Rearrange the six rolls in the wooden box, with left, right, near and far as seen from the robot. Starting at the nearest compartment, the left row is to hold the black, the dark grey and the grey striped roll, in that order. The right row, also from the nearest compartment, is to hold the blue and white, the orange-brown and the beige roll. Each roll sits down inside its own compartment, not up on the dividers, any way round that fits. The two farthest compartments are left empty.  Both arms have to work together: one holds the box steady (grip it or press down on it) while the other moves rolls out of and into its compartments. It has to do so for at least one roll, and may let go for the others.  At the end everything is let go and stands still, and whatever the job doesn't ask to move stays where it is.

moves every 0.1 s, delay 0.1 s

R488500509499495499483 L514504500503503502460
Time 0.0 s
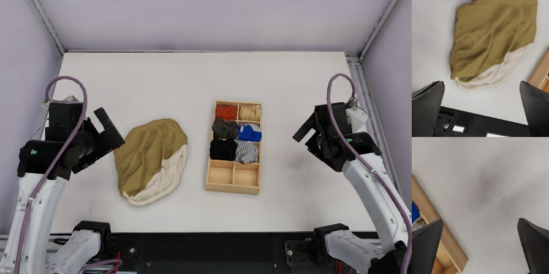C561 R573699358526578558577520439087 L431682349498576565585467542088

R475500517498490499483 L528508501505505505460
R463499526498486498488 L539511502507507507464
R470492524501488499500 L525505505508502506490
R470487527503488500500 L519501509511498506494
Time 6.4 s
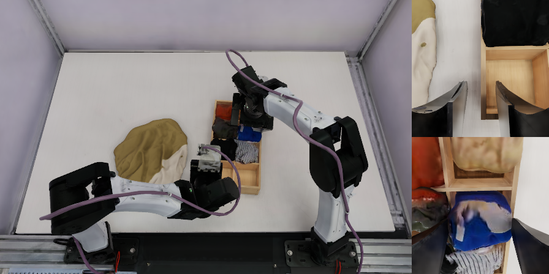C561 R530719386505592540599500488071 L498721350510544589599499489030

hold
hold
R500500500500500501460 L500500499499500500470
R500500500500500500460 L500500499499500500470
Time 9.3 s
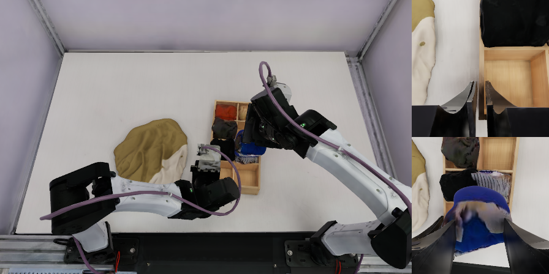C561 R528689358485578561597523494050 L498721350510544589599499489006

R505518460497503498490
R505513466497503498490
R506516481497504496490
R507521492496504494490
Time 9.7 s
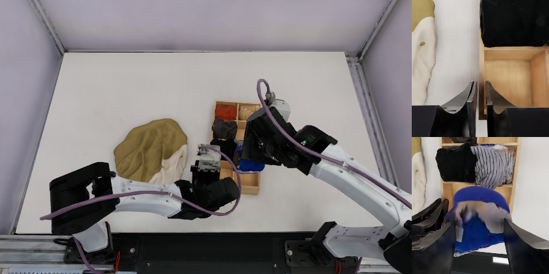C561 R527692349484579559597524494050 L498721350510544589599499489006

R508526495495504493490
R507527496495503492490
R506523496496502493490
R505519497498501494490
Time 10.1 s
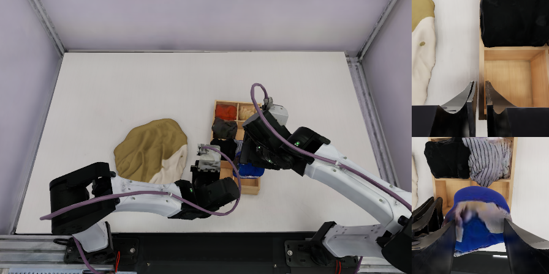C561 R527697347488583555597521490050 L498721350510544589599499489006

R505517498498501494490
R505517498498501494490
R504516499499501495490
R504515499499501495490
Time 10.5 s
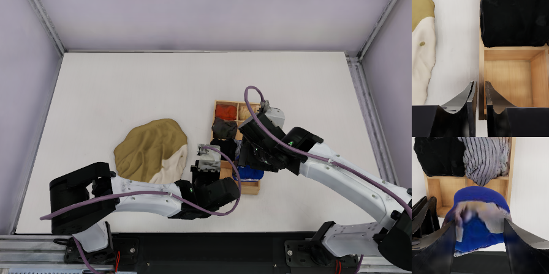C561 R527701347491585552598517489050 L498721350510544589599499489006

R504512499500501496490
R504509500500501496490
R504507499501501497490
R505506499501500497490
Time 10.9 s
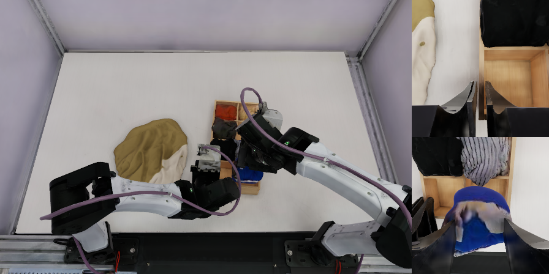C561 R527703347492586551598516489050 L498721350510544589599499489006

R505506499501500497490
R505506499501500497490
R505505499501500497490
R504502500
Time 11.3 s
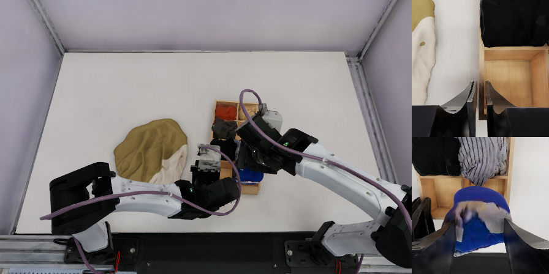C561 R527704346493586551598515489050 L498721350510544589599499489006

R502500501
R501499501
hold
hold
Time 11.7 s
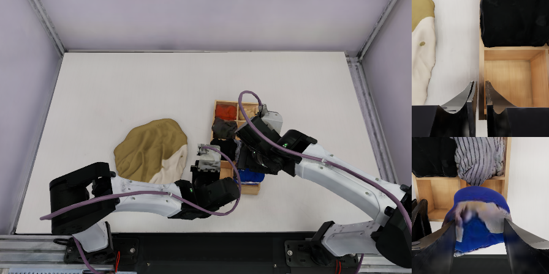C561 R528704347494585552598514489050 L498721350510544589599499489006

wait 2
R499511501497500497490
R497520502495500495490
R497528503493500494490
R497524502494500495490
R498521501494500496490
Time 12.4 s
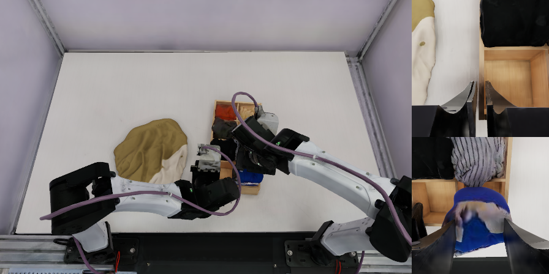C561 R527709347498587549599509488050 L498721350510544589599499489006

R497516502495500497490
R497517502495500497490
R497517501495500497490
R498514501496500498490
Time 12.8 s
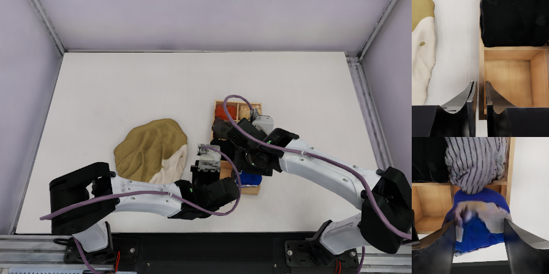C561 R527714348501589545599505488050 L498721350510544589599499489006

R498513501496500498490
R498513500495500497490
R499515500495500497490
R499511500495500498490
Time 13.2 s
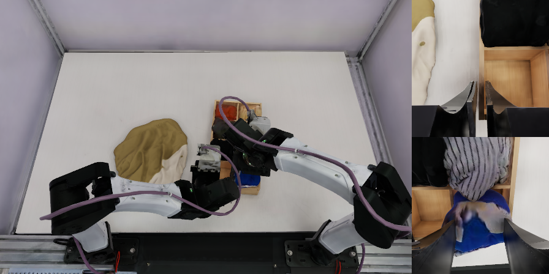C561 R526717348504590543599502488050 L498721350510544589599499489006

R499506500497500499490
R499504500
R499503500
R499503500
R499503499
R499503499
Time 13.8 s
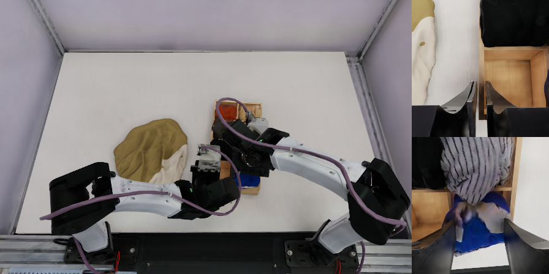C561 R526719348504591542599501488050 L498721350510544589599499489006

hold
hold
hold
hold
